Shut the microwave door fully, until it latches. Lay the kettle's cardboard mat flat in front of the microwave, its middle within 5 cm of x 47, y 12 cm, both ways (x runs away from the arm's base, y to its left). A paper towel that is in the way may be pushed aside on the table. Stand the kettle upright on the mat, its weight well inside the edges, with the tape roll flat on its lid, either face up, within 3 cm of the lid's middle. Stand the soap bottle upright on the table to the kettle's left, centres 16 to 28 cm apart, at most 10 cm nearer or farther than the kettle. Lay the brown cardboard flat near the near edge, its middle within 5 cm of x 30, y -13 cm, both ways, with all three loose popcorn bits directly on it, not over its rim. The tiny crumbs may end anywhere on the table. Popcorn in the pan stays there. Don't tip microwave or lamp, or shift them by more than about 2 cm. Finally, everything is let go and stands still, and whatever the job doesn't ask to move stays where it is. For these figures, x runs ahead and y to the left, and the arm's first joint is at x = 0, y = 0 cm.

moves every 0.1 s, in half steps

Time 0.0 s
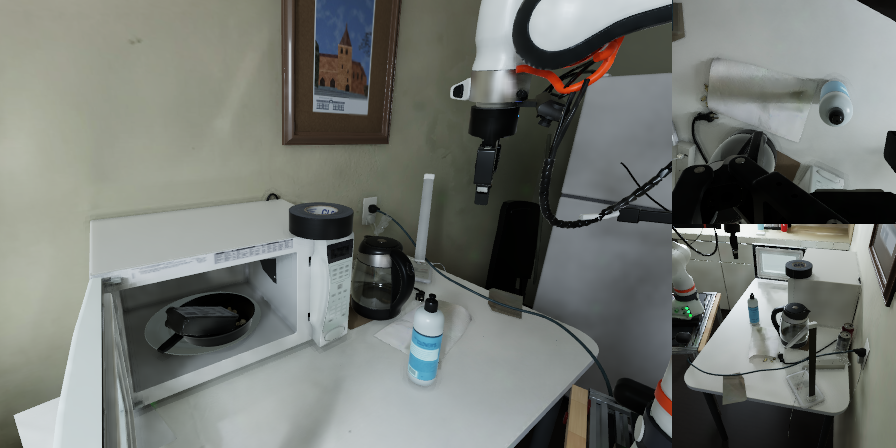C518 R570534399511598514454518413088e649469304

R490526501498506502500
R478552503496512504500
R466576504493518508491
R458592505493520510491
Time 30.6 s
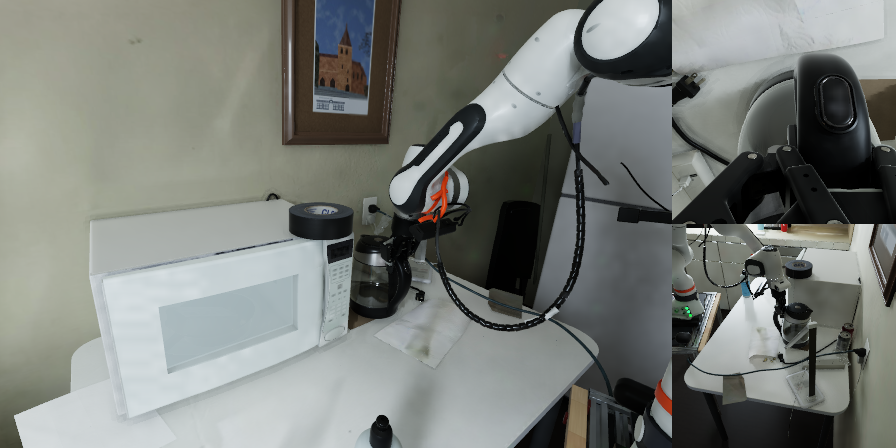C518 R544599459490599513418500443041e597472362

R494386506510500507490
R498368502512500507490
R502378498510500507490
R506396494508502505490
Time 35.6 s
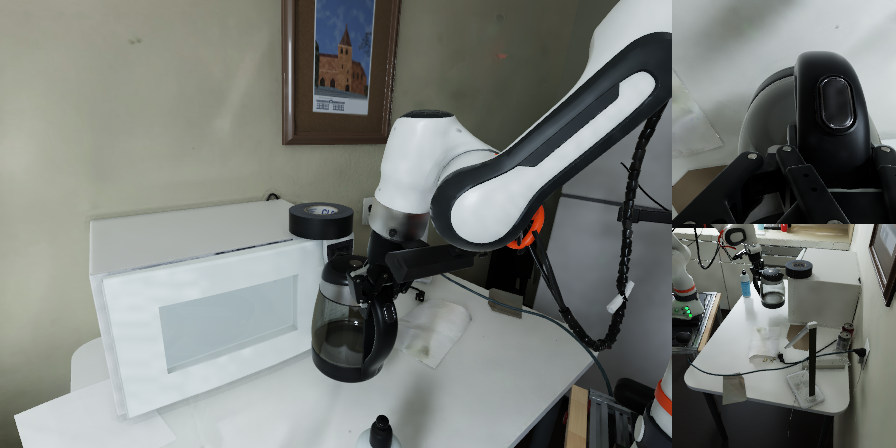C518 R518584378489598517410498456041e616461323

R417496453500504494490
R417496453500504494490
R415496452500504494490
R415496450502504494490
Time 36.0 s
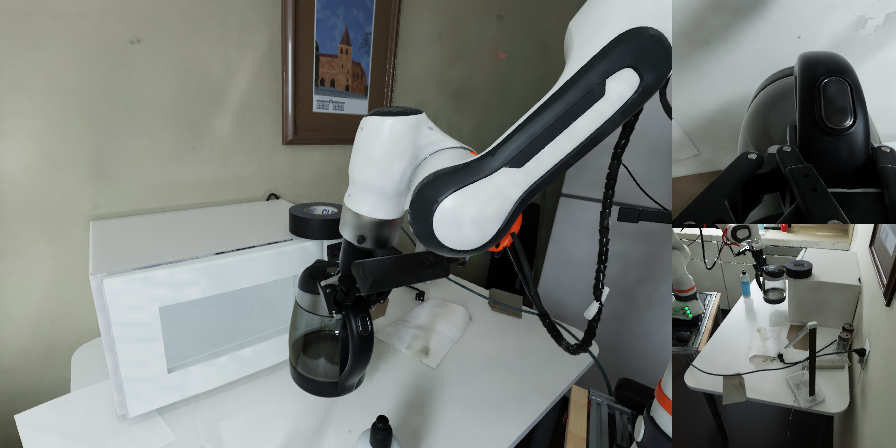C518 R506584369490598516409498458041e610461326

R415498450
R415498450
R415498450500504496490
R415498450500504496490
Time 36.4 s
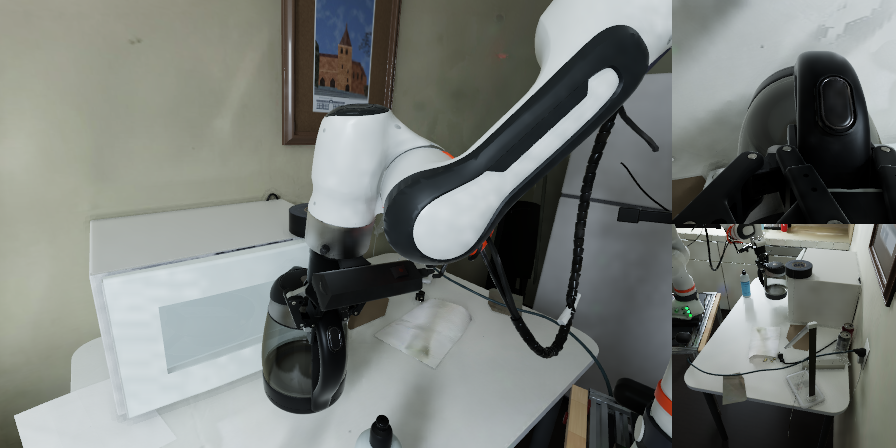C518 R495584360490598516408498460041e603462330

R415498450500504494490
R415500450502504494490
R415500450502504494490
R417516453502504494490
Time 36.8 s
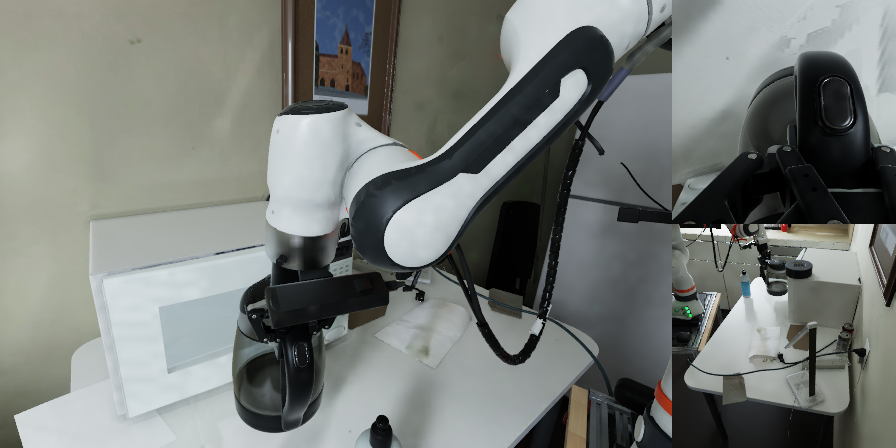C518 R484584351491598516408498462041e594465334

R423530457502504494490
R442532470502502494490
R457542483
R472544494
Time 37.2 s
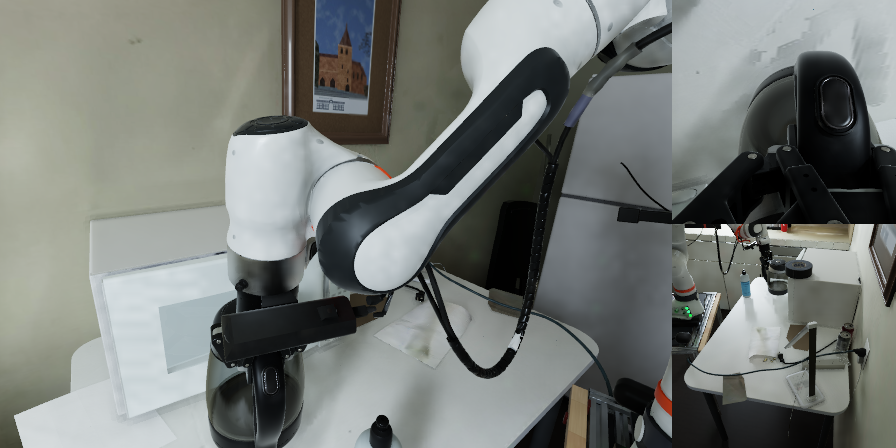C518 R476590344492598515407498463041e585469338

R480542501
R486528505
R488522507
R490518507
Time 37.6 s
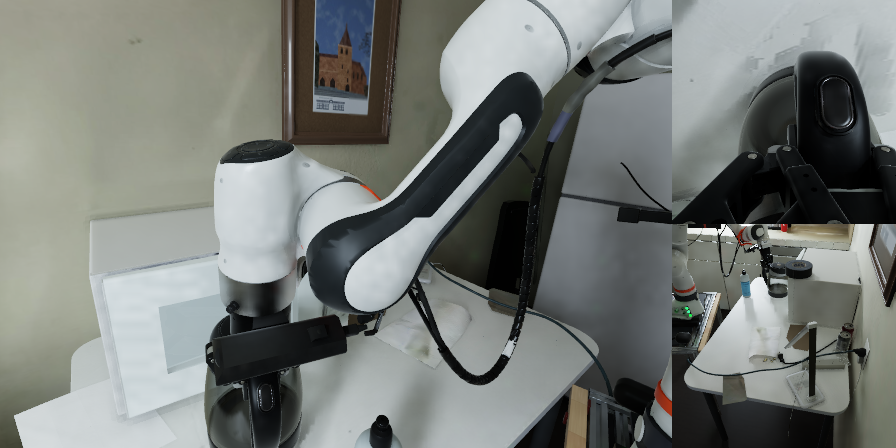C518 R475595344494599515407500463041e581471340

R492516507
R492518507
R492518505
R492518505
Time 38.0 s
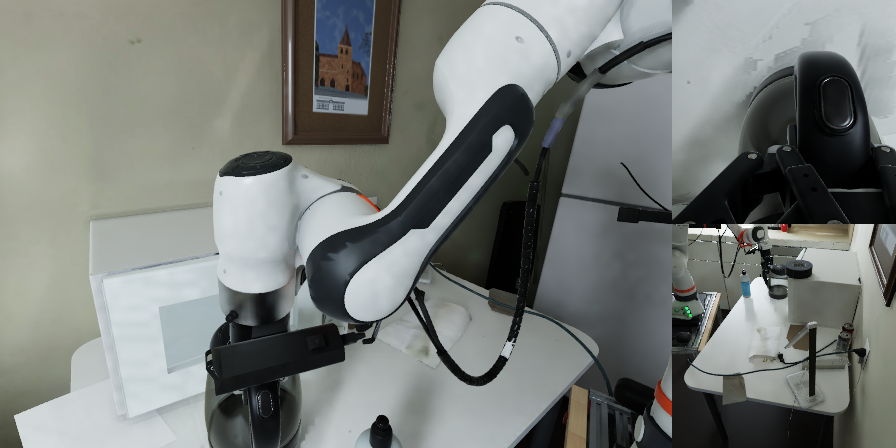C518 R474598344494599515407500463041e579472341

R494518506
R494512506
R496510506502498500523
R496510506502498500523
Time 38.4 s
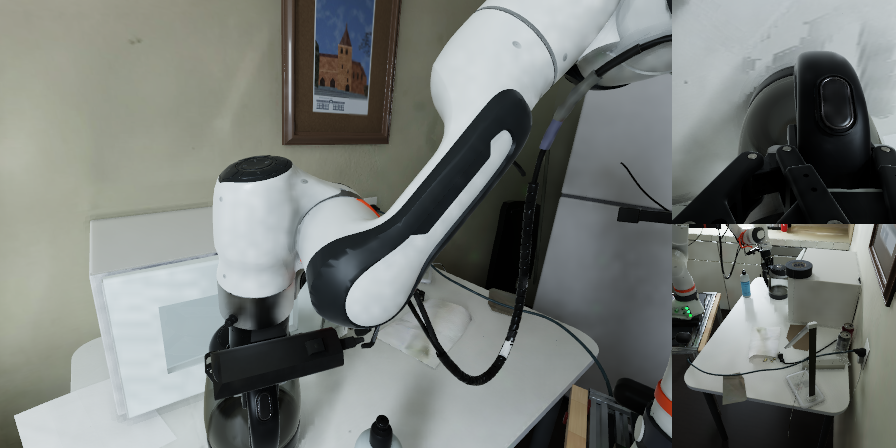C518 R474599344493598516407499463045e579473341

R496510506502498500523
R502514506502500498516
R514524503500500494507
R518528501500500494500
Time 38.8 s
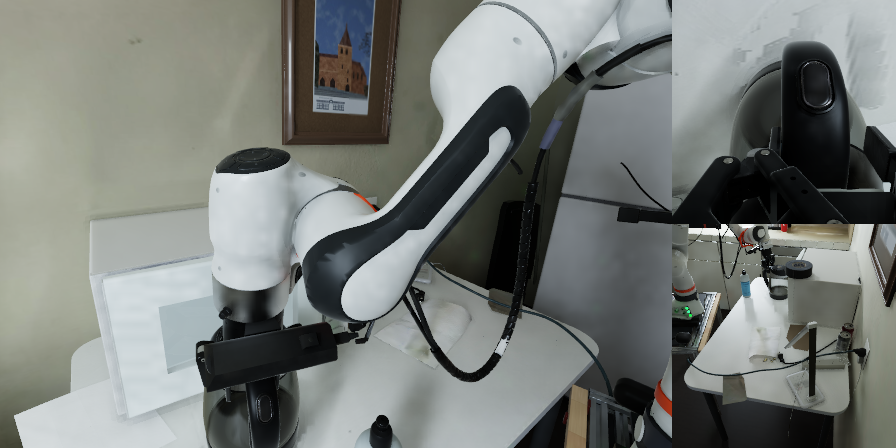C518 R471597345491598517407498463064e579473341

R518528501500500494500
R516524499
R510516497
R504508494
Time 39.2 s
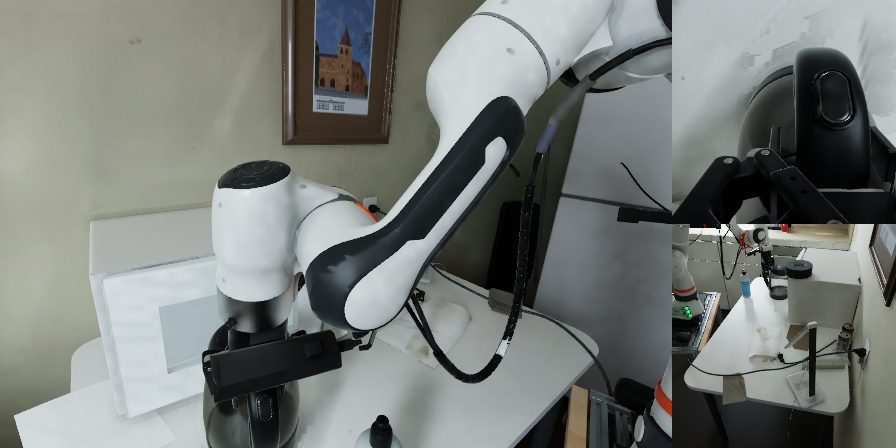C518 R473600345493598517407500463064e578473341

R502500496
R500496498
R500496498
R500496500
R500496500
R500496500
R500496500
R500496500
R500496500
R500496500
R500496500
R500496502
hold
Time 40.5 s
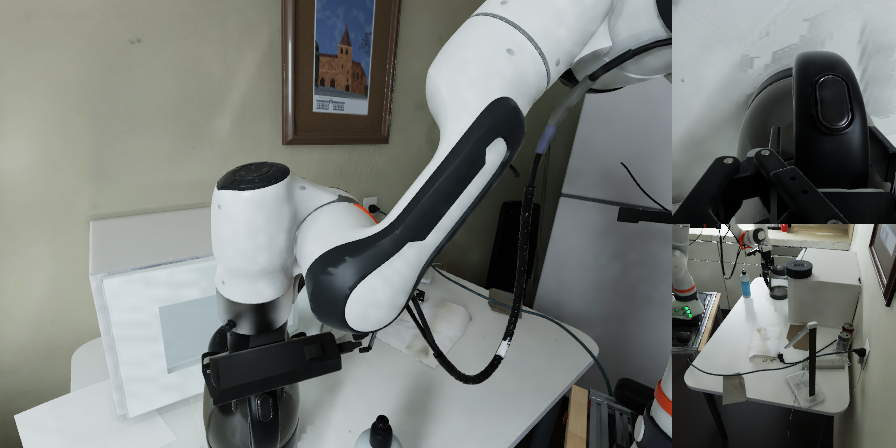C518 R473600345493598517407500463064e578474341

hold
hold
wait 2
R505470492
R507442484
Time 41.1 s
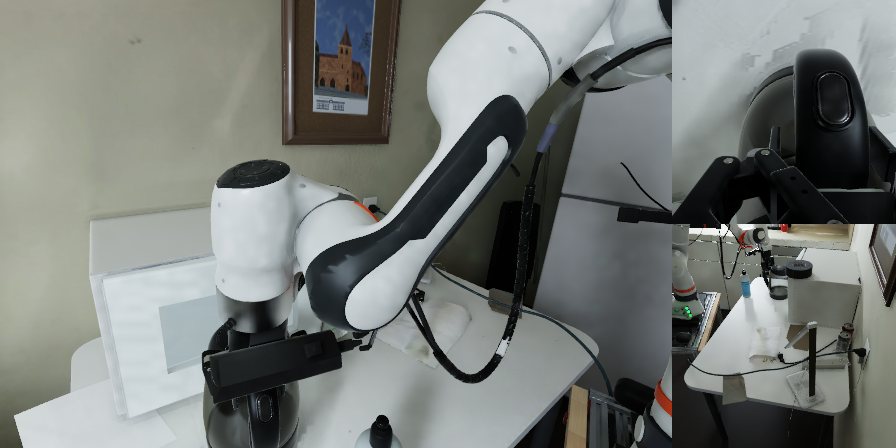C518 R473599345493598518407500464064e579473340

R517408481
R527386480
R548402503496494498500
R568430526496490498500
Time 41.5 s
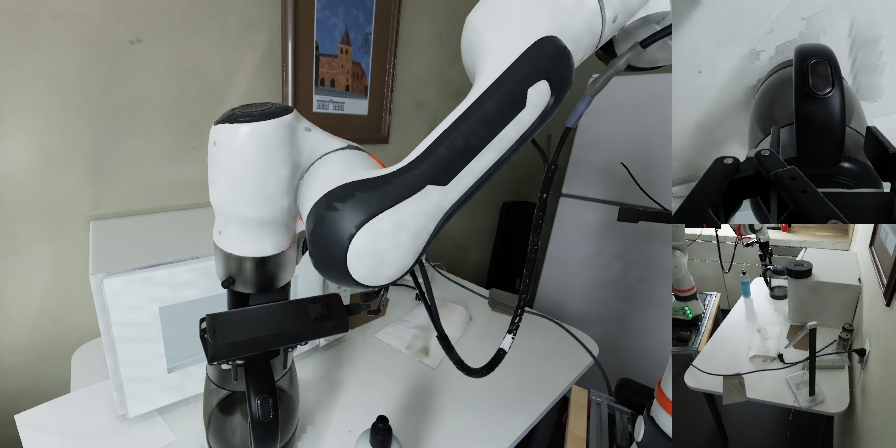C518 R476584343493598518407500464064e587468336

R583460543494488498500
R593484556494488496500
R592494560494488498500
R588498560494488500500
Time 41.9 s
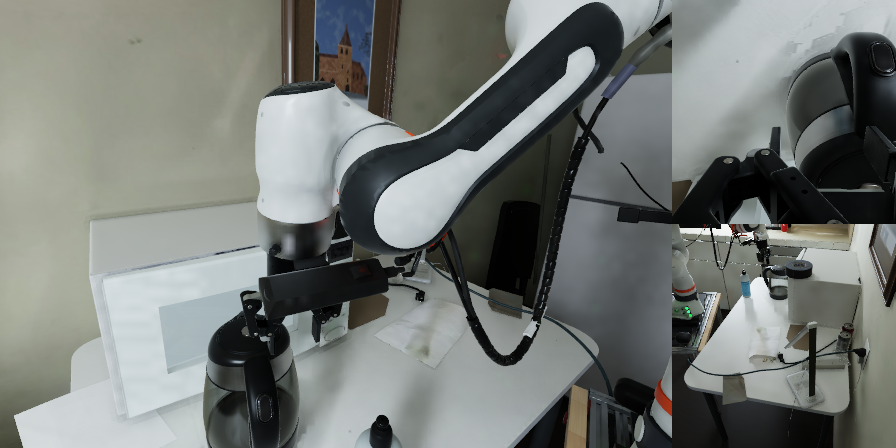C518 R488580351496599516408503461064e597464332

R563500542496490504500
R561500542496490504500
R565498544496490504500
R573498555496490504500
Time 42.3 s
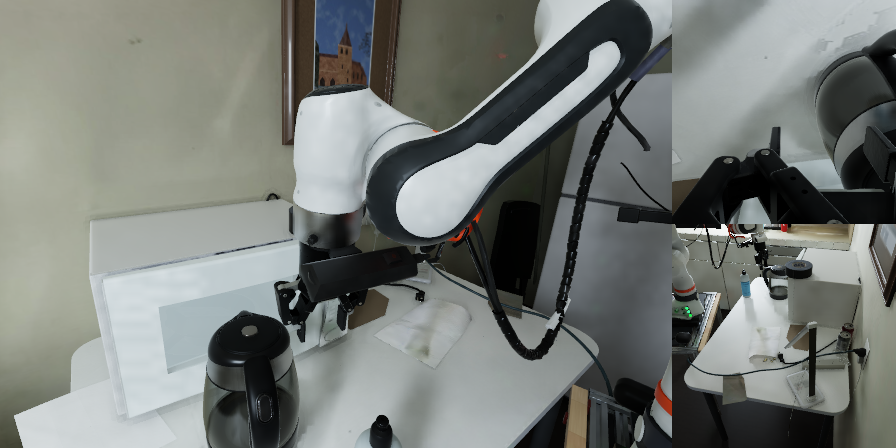C518 R497580358497599514409503458064e604462329

R555498546496492506500
R557498548498490506500
R561498548498490504500
R569500557496488504500
